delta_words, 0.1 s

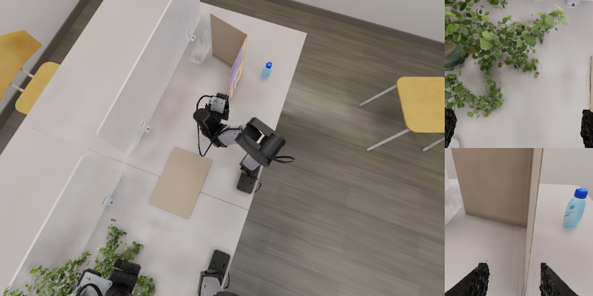R 3 923 506, 31 17 94, 95 -2 -31, 40. L -300 752 -168, -43 89 16, 35 0 94, 94. Camera 1059, 0 96 29, 100 0 0

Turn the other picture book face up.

R right 10 up 10 near 4 tipaway 1 cw 2 open 1 L right 0
